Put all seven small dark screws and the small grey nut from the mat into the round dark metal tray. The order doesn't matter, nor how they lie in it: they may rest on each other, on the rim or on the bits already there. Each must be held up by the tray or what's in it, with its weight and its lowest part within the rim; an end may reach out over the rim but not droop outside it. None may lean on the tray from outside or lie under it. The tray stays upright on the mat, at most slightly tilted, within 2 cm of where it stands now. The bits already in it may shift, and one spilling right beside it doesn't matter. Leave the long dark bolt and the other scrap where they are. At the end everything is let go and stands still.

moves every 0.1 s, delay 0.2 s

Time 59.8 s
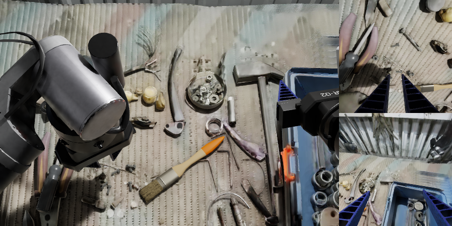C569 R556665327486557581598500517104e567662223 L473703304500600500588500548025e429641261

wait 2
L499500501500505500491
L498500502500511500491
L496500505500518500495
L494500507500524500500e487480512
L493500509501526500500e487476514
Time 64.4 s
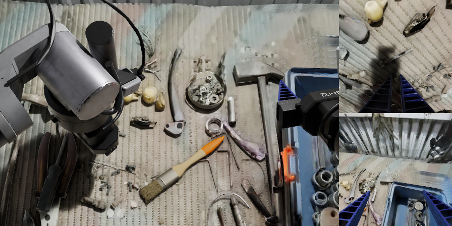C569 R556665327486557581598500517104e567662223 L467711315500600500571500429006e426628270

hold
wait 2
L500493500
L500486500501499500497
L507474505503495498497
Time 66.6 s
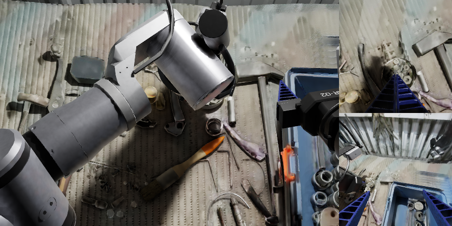C569 R556665327486557581598500517104e567662223 L517705342519592534594493466004e461626274

hold
hold
hold
L500499500500500500514
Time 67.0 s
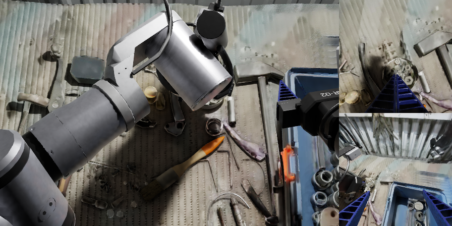C569 R556665327486557581598500517104e567662223 L517705342519592534594494466004e461626274

L500499500500500500513
L498492498498497501509
L496484496497495501500
L488482484495494501500
L476487472493492501500
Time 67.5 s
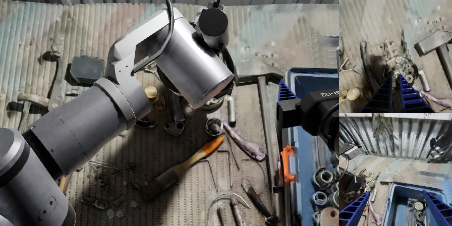C569 R556665327486557581598500517104e567662223 L516702341516593533595494470016e458626274

L467494459492491502500e456506499
L463497453492491502500e453508494
L460500450492492502500
L460501449491492501500
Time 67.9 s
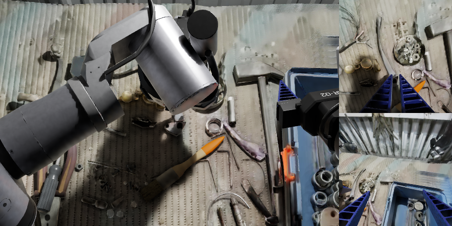C569 R556665327486557581598500517104e567662223 L503698327509597524599494484016e445628274

L460500449492492502500
L460499450492491502500
L466500455492491502500
L469502462492491502500
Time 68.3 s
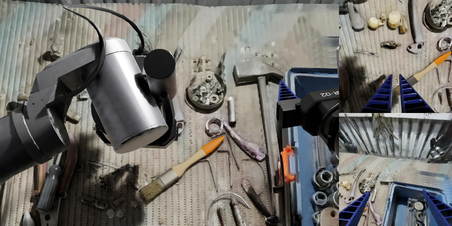C569 R556665327486557581598500517104e567662223 L486699306504599513600496498016e429631269

L476505469493492501500e477493492
L479508476493493501500e480490495
L488509487495495502500
L495510494497496501500
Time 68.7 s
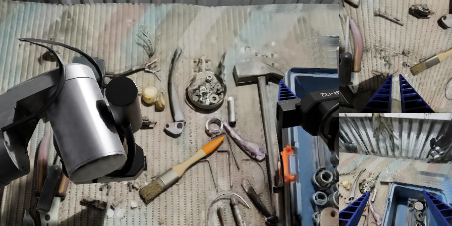C569 R556665327486557581598500517104e567662223 L475700293501600503600499510016e419631264

L498506498
L498503499e498495502
Le499494503
L498500500
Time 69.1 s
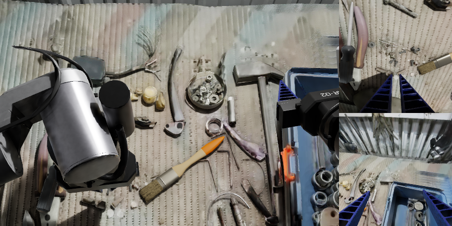C569 R556665327486557581598500517104e567662223 L475703292501600500599499513016e418631264

hold
hold
L499507499
L499512498
L498514498
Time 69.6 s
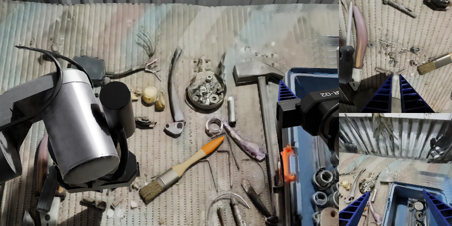C569 R556665327486557581598500517104e567662223 L474704292501600500599499513016e417630264

L500511498
L500509499e500497502
L500507500e500496503
L497506502
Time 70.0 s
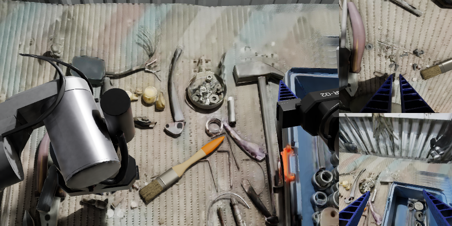C569 R556665327486557581598500517104e567662223 L475708291501600500599499513016e417631264

L498506501
L499505500
L500504500
L501504501
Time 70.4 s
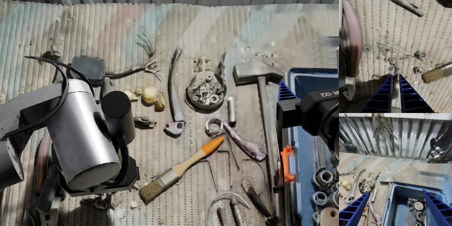C569 R556665327486557581598500517104e567662223 L474710292500600500599500513016e418630264

L500503501
hold
L500501499500500500484
L500501499500500500484
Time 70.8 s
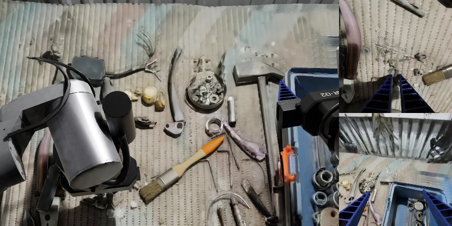C569 R556665327486557581598500517104e567662223 L474711292500600500599500513016e418631264

L500501499500500500495
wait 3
L500494500
L500488500
L503476506503503500496
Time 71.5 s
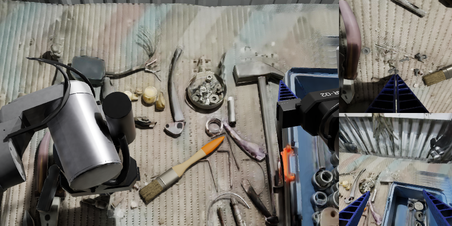C569 R556665327486557581598500517104e567662223 L474711292500600500599500513005e418630264

L508468511505506499496
L522472525506508498496
L532481537507509499496
L539490543507509499496
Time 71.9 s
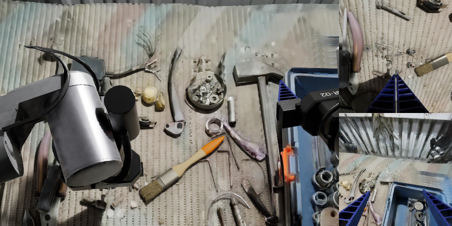C569 R556665327486557581598500517104e567662223 L478701296502600505600498506005e421627267

L539496544507509498496
L538499544507508498496
L538499544506508499496
L538499543506508499496
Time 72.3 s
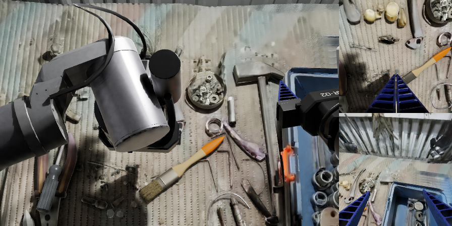C569 R556665327486557581598500517104e567662223 L495699313507599514600495492004e436625274

L537499543507508499496
L531502538507508499496
L526505533507508499496
L516511523506507499496
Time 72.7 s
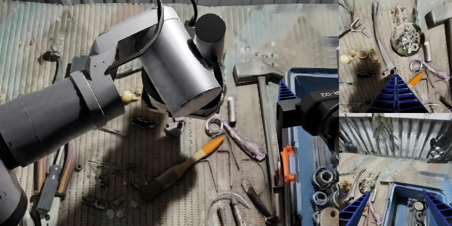C569 R556665327486557581598500517104e567662223 L512699329512597522597493478004e452622277

L511514516505506499496
L504512508503504500496
L501509502502503500496
L499504500
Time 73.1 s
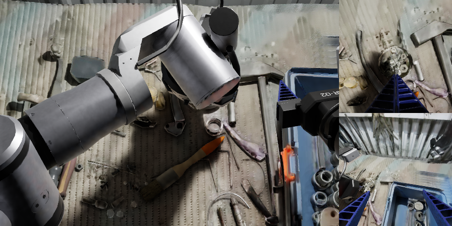C569 R556665327486557581598500517104e567662223 L517704336516595528595494469004e460622276

hold
L499499501
hold
hold
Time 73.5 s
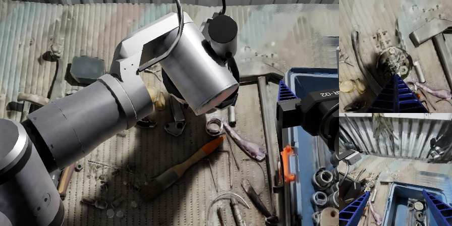C569 R556665327486557581598500517104e567662223 L518705336516595528594494467004e460623276

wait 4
L499499501500500500514
L499499501500500500512
L498492499499502501509
L497485497498504502500
L487483488496507503500
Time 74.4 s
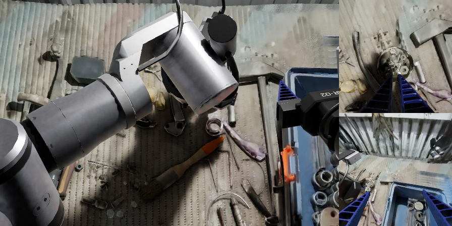C569 R556665327486557581598500517104e567662223 L517704336515595528594495466015e458622276

L477486477495509504500
L466493467495510504500
L463498460495511504500
L459501457494511505500
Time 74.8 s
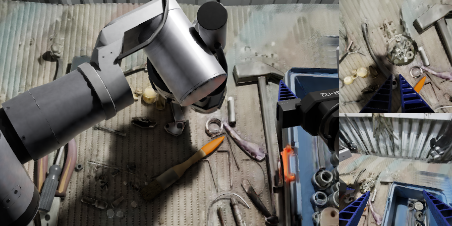C569 R556665327486557581598500517104e567662223 L507698328513597521590497456015e448621277

L460500457494511504500
L459500458495510504500
L459501457495510504500
L464502461494511504500
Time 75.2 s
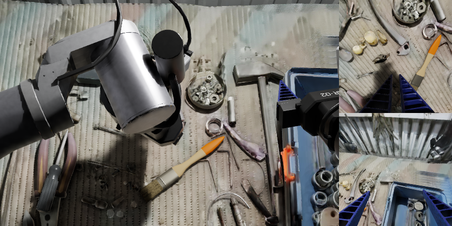C569 R556665327486557581598500517104e567662223 L489698312508599512583500444015e430621274

L468503466494511505500
L476506474495509504500
L481509479496508503500
L489510488497506503500
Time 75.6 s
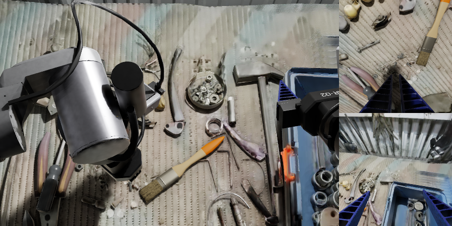C569 R556665327486557581598500517104e567662223 L475699299503600504574500433015e419620271

L496510494497504502500
L500506497
L501502499
L502500499
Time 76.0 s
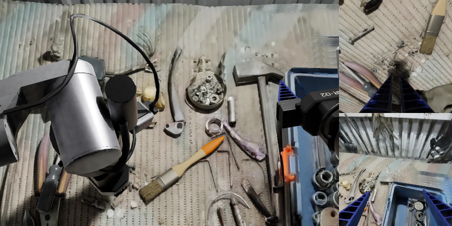C569 R556665327486557581598500517104e567662223 L472703296500600500570500428015e418621269

L501500499
L501500499
L501500499
L502500499
L502500499
L501507499
L502513499
L501514498
L501511499
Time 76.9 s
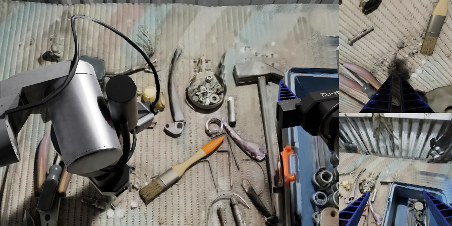C569 R556665327486557581598500517104e567662223 L472705296500600500570500428015e418622269

L501509499
L501508499
L501507499
L501507499
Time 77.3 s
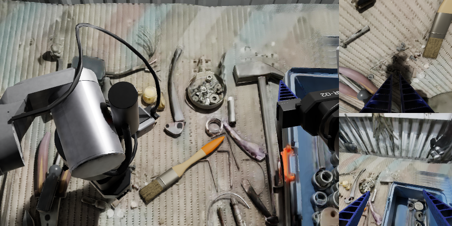C569 R556665327486557581598500517104e567662223 L472709296500600500570500428015e419624269

L501505499
L501504499
L501504499
L501503499
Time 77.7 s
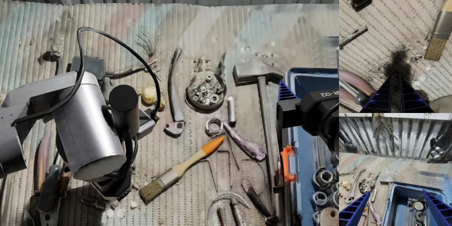C569 R556665327486557581598500517104e567662223 L472711296500600500570500428015e419625269

hold
L501501500500500500485
L501501499500500500485
L501501499500500500495
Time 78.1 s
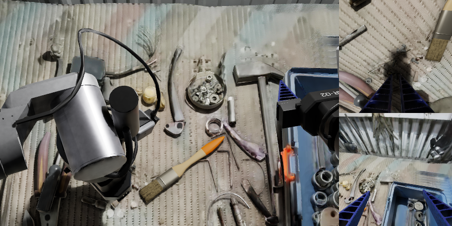C569 R556665327486557581598500517104e567662223 L472711296500600500570500428006e420625268

hold
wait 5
L501493500
L501486500501501499497
L505475507504501498497
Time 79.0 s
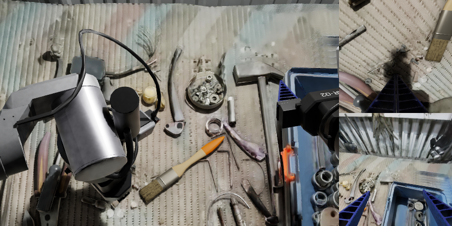C569 R556665327486557581598500517104e567662223 L473711295500600500570500428004e419624269

L509468512505501498497
L525473527507503497497
L537482540508503497497
L544491544508503496497
